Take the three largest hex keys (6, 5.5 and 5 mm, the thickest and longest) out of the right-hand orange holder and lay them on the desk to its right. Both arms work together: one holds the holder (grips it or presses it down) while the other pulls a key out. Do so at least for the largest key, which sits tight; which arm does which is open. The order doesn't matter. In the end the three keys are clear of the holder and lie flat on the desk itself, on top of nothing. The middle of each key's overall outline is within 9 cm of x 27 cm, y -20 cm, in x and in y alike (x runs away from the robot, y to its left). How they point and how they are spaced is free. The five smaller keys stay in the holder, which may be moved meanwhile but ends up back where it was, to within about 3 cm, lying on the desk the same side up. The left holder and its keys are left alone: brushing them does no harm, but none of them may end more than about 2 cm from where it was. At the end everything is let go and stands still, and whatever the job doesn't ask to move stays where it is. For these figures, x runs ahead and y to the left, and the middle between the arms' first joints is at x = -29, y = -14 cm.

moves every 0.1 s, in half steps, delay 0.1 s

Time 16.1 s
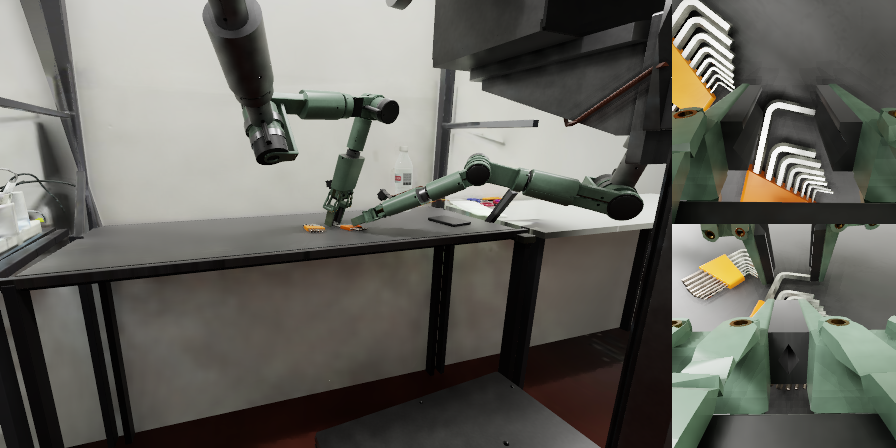C512 R514550481420543541549508587000e658528434 L498553493473595516552500585032e462479429

L479496519
R502504500 L481498519
L482498517
L490498512
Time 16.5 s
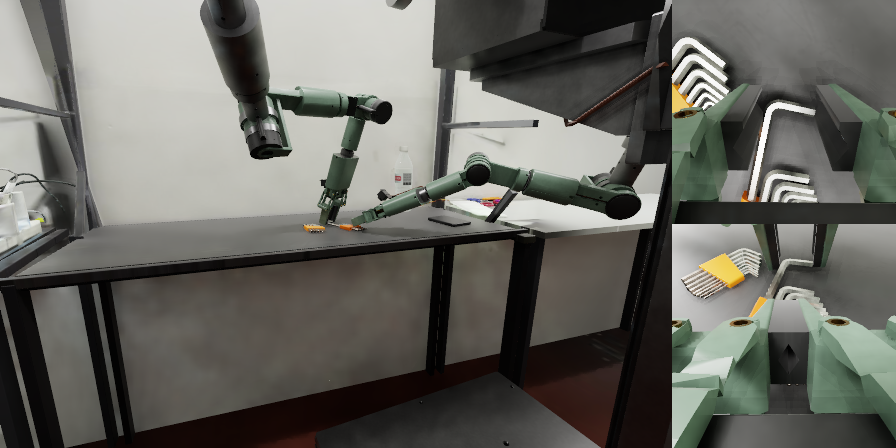C512 R514550481420543541548507587000e658528436 L494552496473595517552500585032e460477431

L489498510
L486498512
L486498512
L489494510
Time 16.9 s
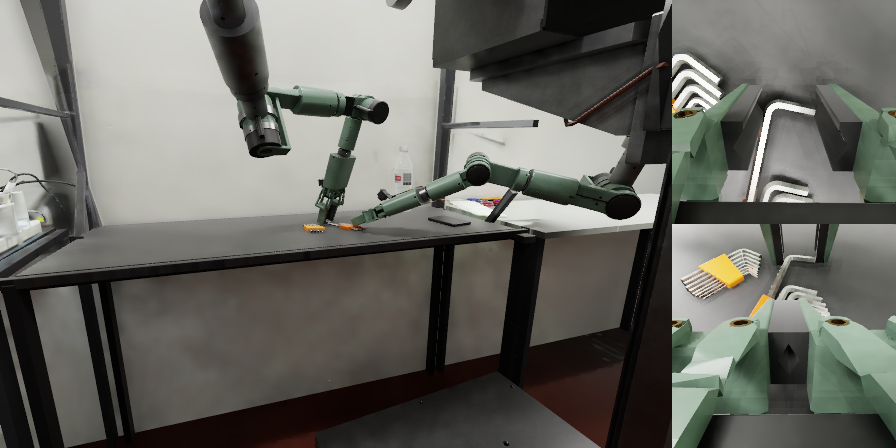C512 R514550482420543541548507587000e658528436 L493552498473595517552500585032e460476431

L491490507e493482507
L491488507e491480509
L493490507
L494492503
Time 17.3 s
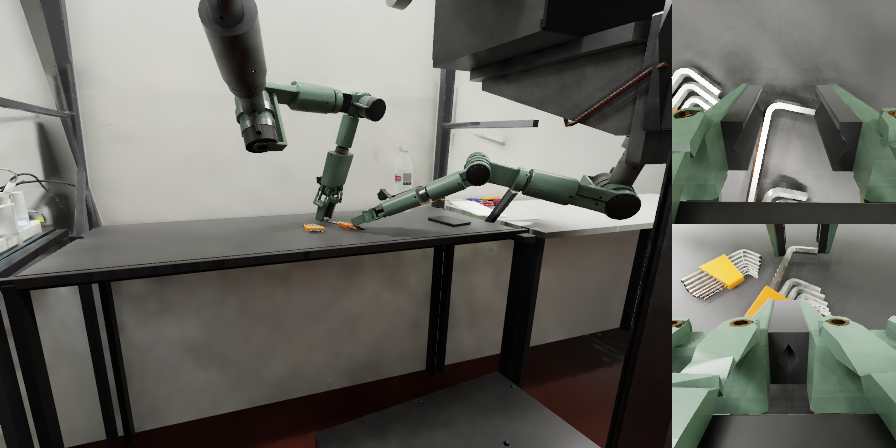C512 R514550482420543541548507587000e658528436 L491551500474595516552499586032e458473432

L496490503
L496490503
L494490503
R502504498 L496492503
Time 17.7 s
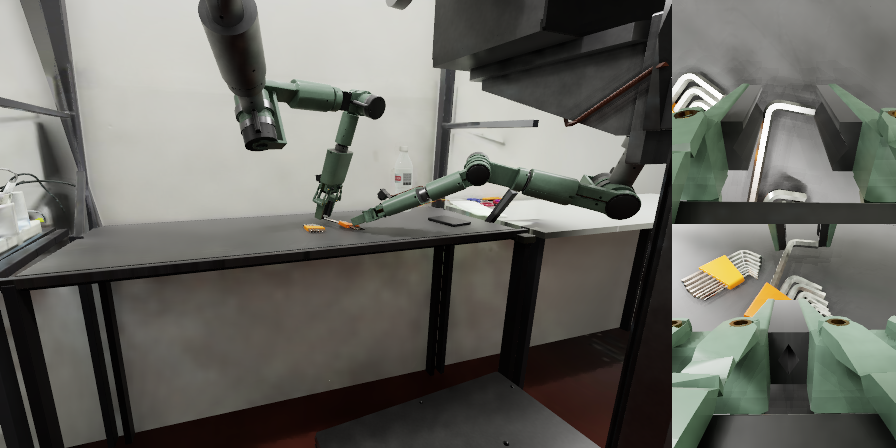C512 R514550482420543541548507587000e658528436 L491549500473595517551499586032e458472432

R502504498e499500510 L496492503
R502504500e500498512 L496494501
R496492503 L502488502
R492482501 L507480503
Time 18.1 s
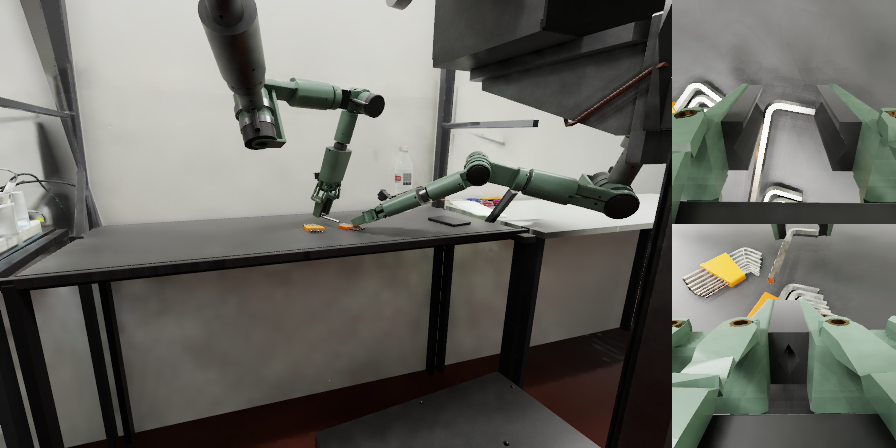C512 R514550481420544541548507587000e658528437 L489548501472595517552500586032e458471433

R496488501 L502486502
R498494498 L500496500
hold
hold
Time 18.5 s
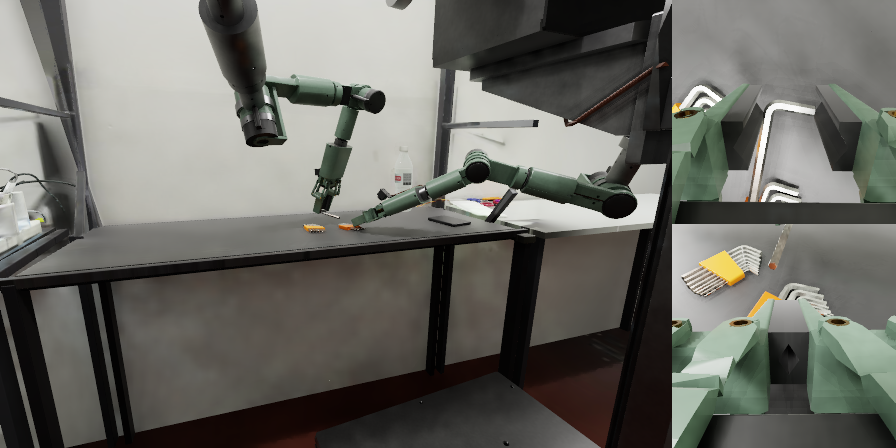C512 R514550481421545541549507587000e657528438 L489545501472594517552500586032e459470434

hold
L515502504498506500490e511496504
L553510514496522499490e534486511
L599518524495540497490e559474518
L630518531495550497490e582464520
L641512538498554498490e598456518
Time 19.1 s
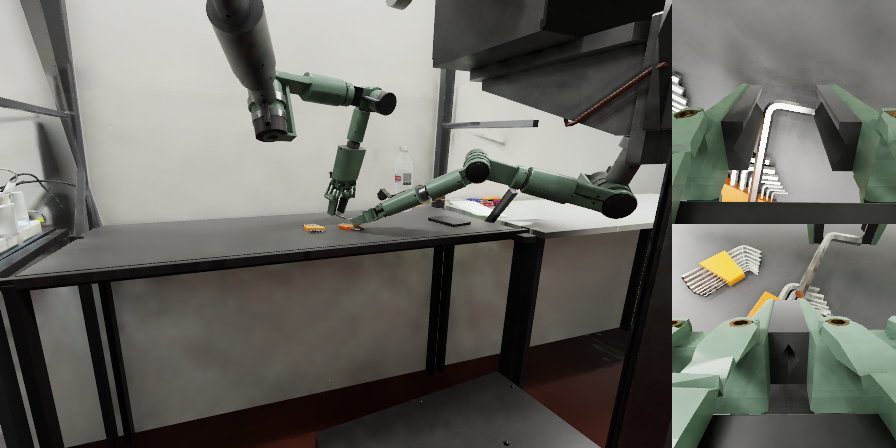C512 R514550481421545541549507587000e657528438 L504548505478596519569502572032e467466436

L642502542502554500490e599454512
L626494542506548499490e590458505
L601488538508538499490e569468500
L562490523506524499490e542482498
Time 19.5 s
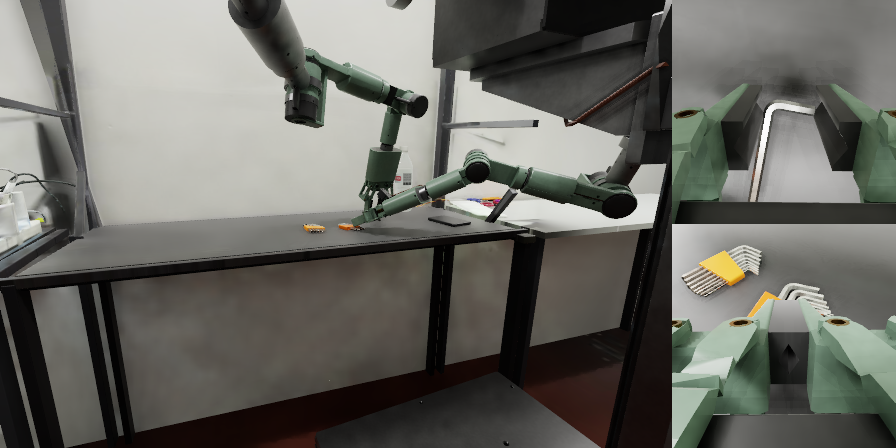C512 R514550481421545541549507587000e657528438 L533549513487595528591500541032e486458438

L524496509502508500490e514494500
L504500501
hold
hold
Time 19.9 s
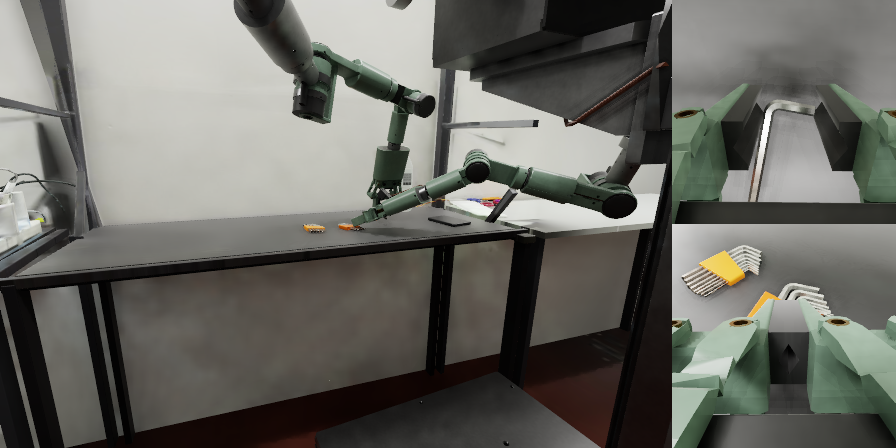C512 R514550481421545541549507587000e657528438 L537548516489595530594499535032e491456438

hold
L498508500
L500516500
L502512500
L500512500
L500514500
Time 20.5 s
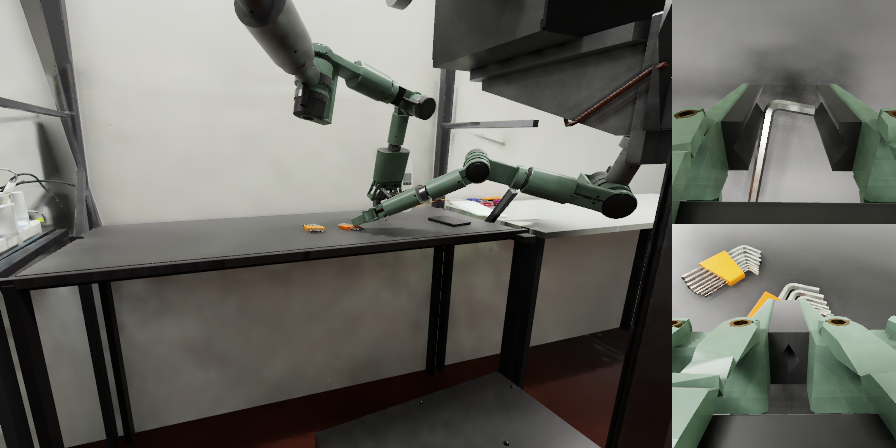C512 R514550481421545541549507587000e657528438 L537549516489595531594499535032e491456438

L502514498e502494502
L502510498e500490502
L498508500
L500504500
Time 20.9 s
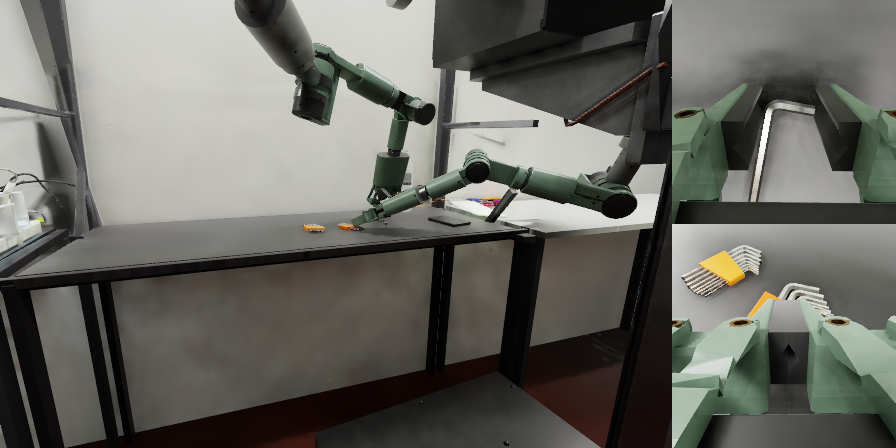C512 R514550481421545541549507587000e657528438 L537552516489595530594500535032e492456437

L500502500
L500502500500500500514
L502502500500500500507
L500500500500500500505
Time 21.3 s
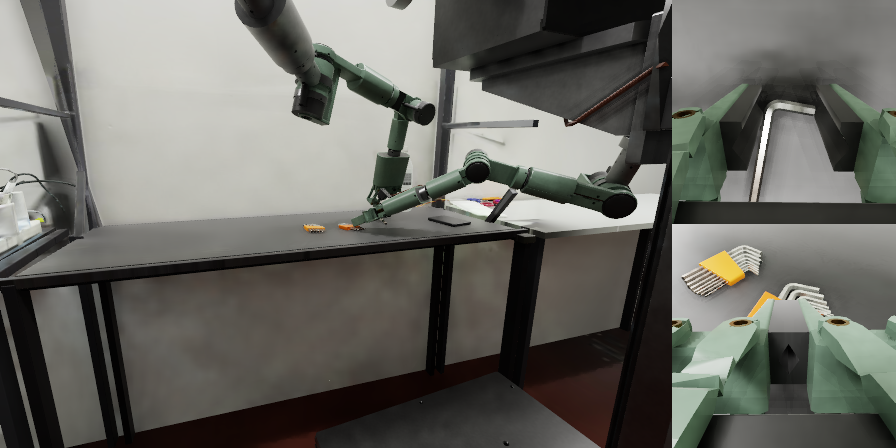C512 R514550481421545541549507587000e657528438 L537552516489595531594500534036e492456437

hold
hold
hold
L500490500
L500480500
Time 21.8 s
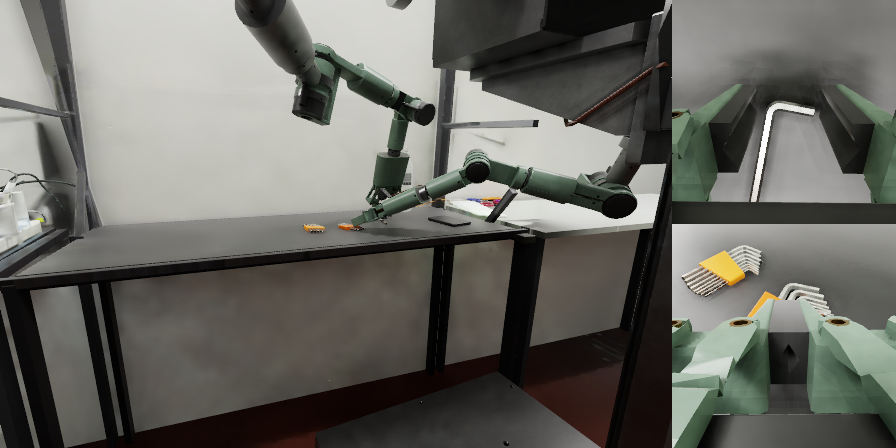C512 R514550481421545541549507587000e657528438 L537552516489595531594500535039e492456438

L500474502
L500472502e491468509
L500484500e493474509
L498494502
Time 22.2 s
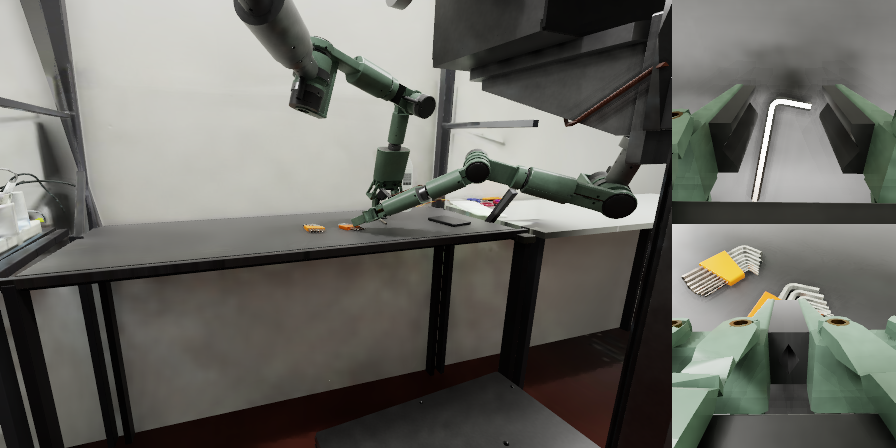C512 R514550481421545541549507587000e657528438 L537548516489595530594500535039e491453439

hold
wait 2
L495500497e492498501
L482500490500492500500e479496505
L465502483500484498500e463492508
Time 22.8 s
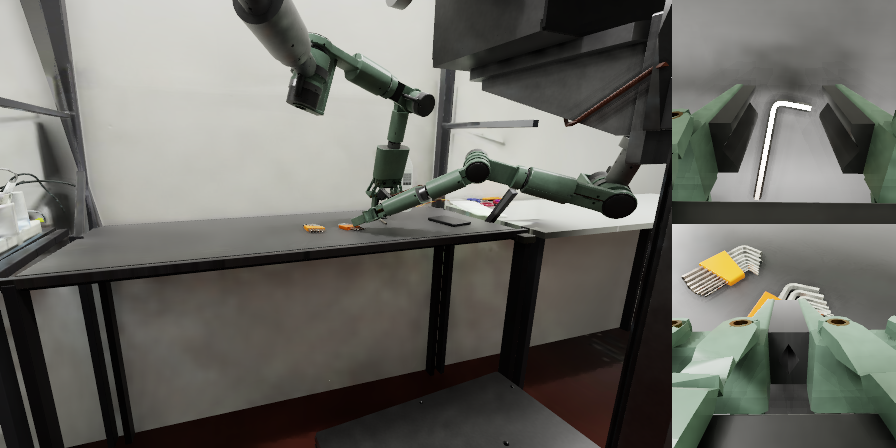C512 R514550481421545541549507587000e657528438 L537547515489595530593499536039e489451439

L450502473500478498500e445486510
L434502465498472498500e435482512
L425502457498470498500e430480508
L418502451498470500500e424480505
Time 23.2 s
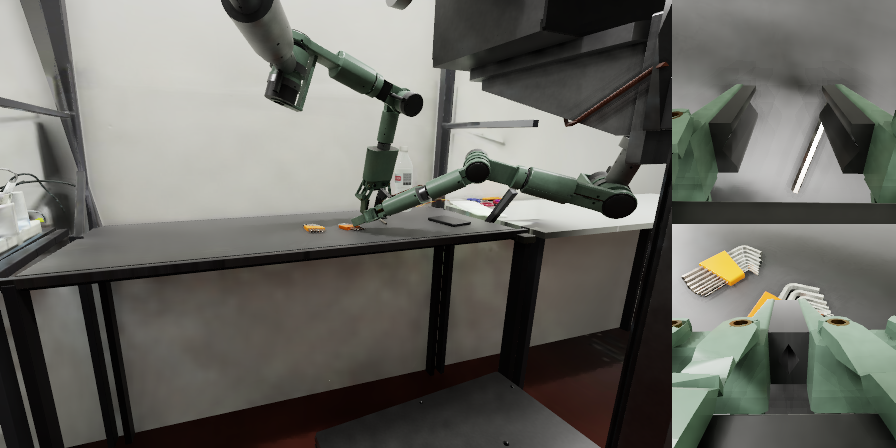C512 R514550481421545541549507587000e657528438 L526548508486595527585498553039e478448441

L421502445498472500500e428480503
L425500444498472500500e431480500
L432498451498476500500e443482498
L448498461498482500500e457486496
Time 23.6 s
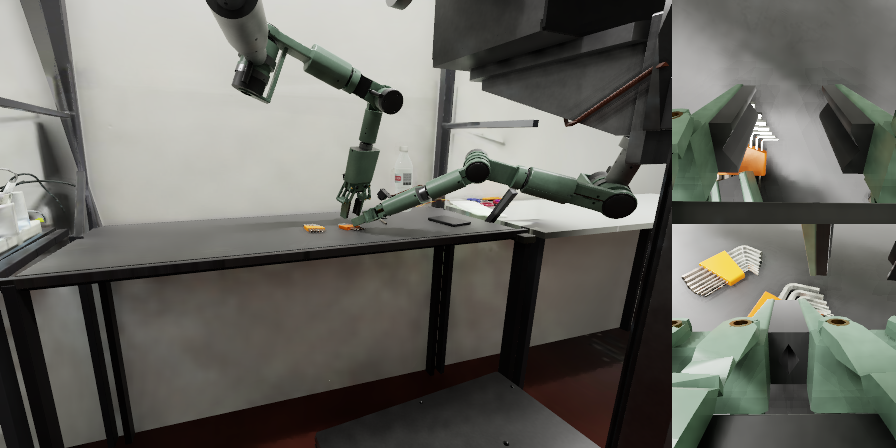C512 R514550481421545541549507587000e657528438 L510548497481596522571498570039e463444442

L468498476498488502500e475494498
L489500492e492498499
hold
hold
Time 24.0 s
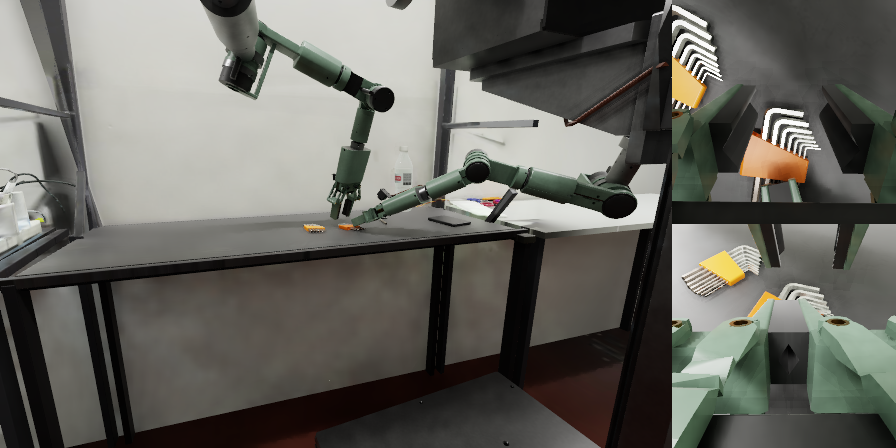C512 R514550481421545541549507587000e657528438 L504548492478596519566500576039e458443441

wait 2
R500496500
R500492502
R496496503
R492498503
R494500503
